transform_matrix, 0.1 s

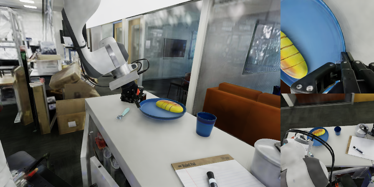R 575 -61 50, 23 -40 -89, -44 77 -46, 4. Camera -36 -402 349, 83 45 -32, 49 -87 5
matrix: -0.866 -0.442 0.234 0.575 -0.500 0.767 -0.401 -0.061 -0.002 -0.464 -0.886 0.050; gripper: 0.004

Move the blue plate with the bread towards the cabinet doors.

matrix: -0.866 -0.446 0.226 0.570 -0.500 0.770 -0.397 -0.060 0.003 -0.456 -0.890 0.051; gripper: 0.000
